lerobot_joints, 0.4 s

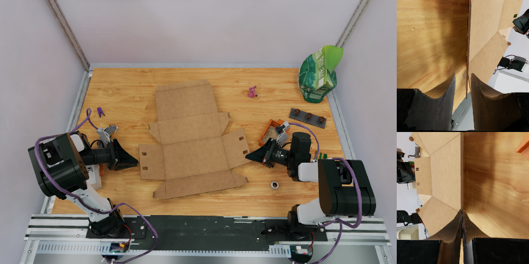R joints -2 85 17 29 -52 38, 257 -165 48, 50 77 -39, 8 -50 -86, 3. L joints 29 98 43 -47 60 20, 228 268 53, 33 -81 -49, 8 -49 87, 19. Camera -162 10 956, 50 2 -87, 1 -100 -1
{"right_j1.pos": -1.9, "right_j2.pos": 84.7, "right_j3.pos": 16.9, "right_j4.pos": 29.5, "right_j5.pos": -51.9, "right_j6.pos": 37.9, "right_grip.pos": 3, "left_j1.pos": 28.6, "left_j2.pos": 97.8, "left_j3.pos": 43.3, "left_j4.pos": -46.5, "left_j5.pos": 60.0, "left_j6.pos": 19.6, "left_grip.pos": 22}

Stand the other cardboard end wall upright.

{"right_j1.pos": -1.9, "right_j2.pos": 84.7, "right_j3.pos": 16.9, "right_j4.pos": 29.5, "right_j5.pos": -51.9, "right_j6.pos": 37.9, "right_grip.pos": 0, "left_j1.pos": 27.5, "left_j2.pos": 97.9, "left_j3.pos": 42.7, "left_j4.pos": -45.5, "left_j5.pos": 61.4, "left_j6.pos": 17.9, "left_grip.pos": 23}
